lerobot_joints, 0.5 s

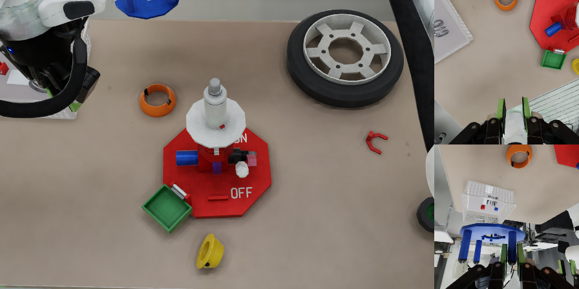R joints 28 29 -3 -70 49 102 89, 580 80 284, -22 68 -70, -95 -31 -1, 13. L joints -35 -26 6 -126 3 100 -2, 366 211 284, 0 0 -100, -45 -89 0, 23. Camera -13 -8 861, 47 2 -88, 2 -100 -1
{"right_j1.pos": 28.5, "right_j2.pos": 29.5, "right_j3.pos": -3.0, "right_j4.pos": -69.7, "right_j5.pos": 48.6, "right_j6.pos": 102.3, "right_j7.pos": 89.3, "right_grip.pos": 15, "left_j1.pos": -35.4, "left_j2.pos": -26.4, "left_j3.pos": 6.0, "left_j4.pos": -126.1, "left_j5.pos": 3.0, "left_j6.pos": 100.1, "left_j7.pos": -2.3, "left_grip.pos": 28}

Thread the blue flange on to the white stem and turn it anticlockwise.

{"right_j1.pos": 26.9, "right_j2.pos": 10.7, "right_j3.pos": -3.2, "right_j4.pos": -87.3, "right_j5.pos": 47.0, "right_j6.pos": 93.7, "right_j7.pos": 82.9, "right_grip.pos": 0, "left_j1.pos": -35.4, "left_j2.pos": -26.4, "left_j3.pos": 6.0, "left_j4.pos": -126.1, "left_j5.pos": 3.0, "left_j6.pos": 100.1, "left_j7.pos": -2.3, "left_grip.pos": 28}
